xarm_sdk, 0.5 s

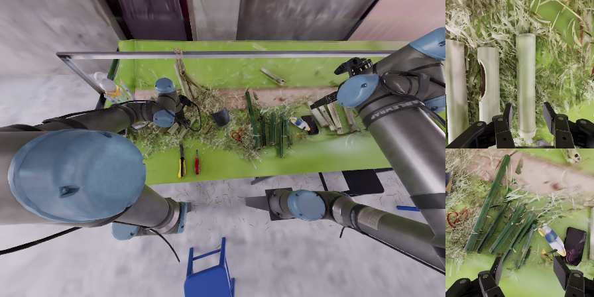R 427 -488 312, 30 10 -95, 35 -94 1, 75. L 504 203 65, 3 -2 -100, -52 -85 0, 48. Camera 48 15 760, 38 -7 -92, -8 -100 4
right.set_servo_cartesian([426.7, -488.4, 312.0, 179.4, -18.4, 20.6])
right.set_gripper_position(724)
left.set_servo_cartesian([503.7, 202.8, 65.0, 179.8, -1.9, -31.6])
left.set_gripper_position(463)

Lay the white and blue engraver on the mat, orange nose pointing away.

right.set_servo_cartesian([480.7, -566.2, 185.1, 179.8, -4.2, 46.8])
right.set_gripper_position(720)
left.set_servo_cartesian([478.8, 269.2, 174.7, 179.8, -0.7, -31.6])
left.set_gripper_position(850)
